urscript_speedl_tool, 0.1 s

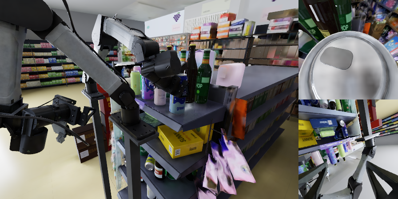R -261 206 487, 26 22 94, -92 -25 31, 94. L 122 153 542, 68 53 51, 56 6 -82, 96. Camera 482, 0 34 94, 100 0 0

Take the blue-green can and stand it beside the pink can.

speedl(in_tool([0.000, 0.000, 0.000, 0.00, 0.00, 0.00]), a=5) # right
rq_move(11) # right
speedl(in_tool([-0.001, 0.004, -0.047, -0.02, 0.01, -0.04]), a=5) # left
rq_move(6) # left
